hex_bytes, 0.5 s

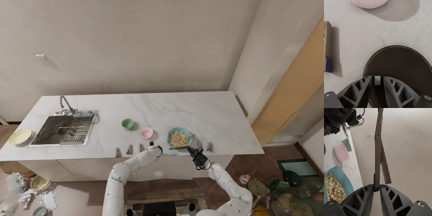R 193 1096 619, -73 -17 67, 32 -94 10, 7. L -100 1234 666, -11 85 51, 98 0 22, 16. Camera 1250, -1 72 69, 100 2 0

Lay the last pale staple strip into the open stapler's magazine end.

800800800800800800FFF7F780D7F57FA7F380BD27
